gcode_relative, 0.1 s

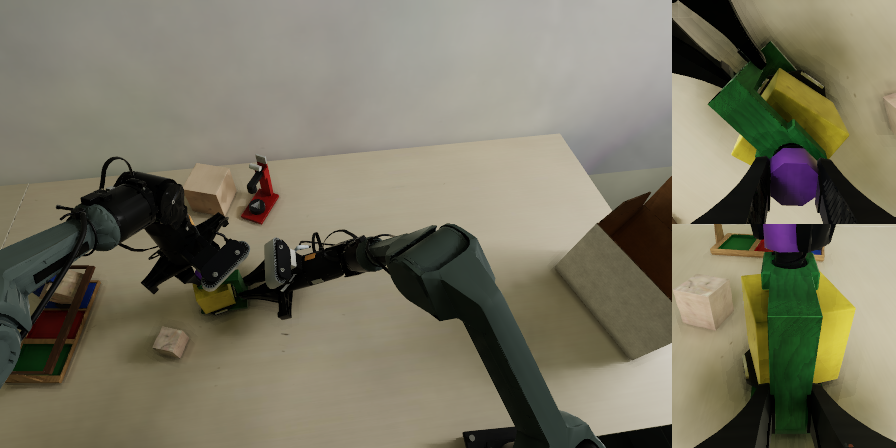R 343 110 36, -4 94 -34, 100 4 0, 22. L 340 172 119, 4 -1 -100, -74 67 -3, 27. Camera 4 -34 723, 57 -5 -82, -9 -100 0

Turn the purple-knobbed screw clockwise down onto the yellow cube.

T1 G91 G1 X0.0 Y0.0 Z0.0 A0.0 B0.0 C0.0 S7.8
T2 G91 G1 X0.3 Y0.0 Z0.7 A-0.1 B-0.1 C0.1 S23.9
